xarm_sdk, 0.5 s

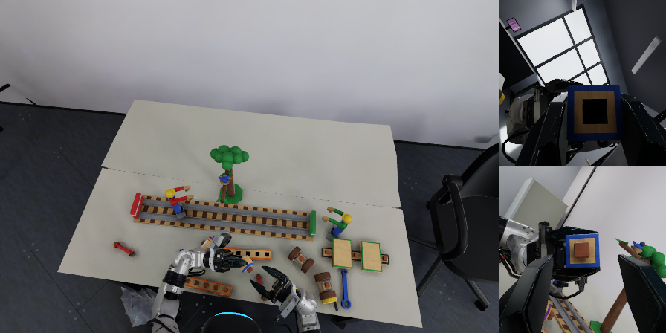R 213 -49 165, 34 83 44, 68 -54 50, 48. L 245 -8 176, -7 -91 41, -35 41 84, 31. Camera 49 -21 1073, 49 3 -87, 9 -100 1
right.set_servo_cartesian([212.8, -48.9, 164.7, 48.7, -48.1, -168.8])
right.set_gripper_position(501)
left.set_servo_cartesian([244.8, -8.1, 175.9, 64.2, -20.4, 4.9])
left.set_gripper_position(324)

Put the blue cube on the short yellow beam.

right.set_servo_cartesian([210.7, -46.5, 163.0, 48.5, -48.4, -168.2])
right.set_gripper_position(503)
left.set_servo_cartesian([236.4, -10.1, 188.1, 58.5, -12.2, 5.9])
left.set_gripper_position(0)
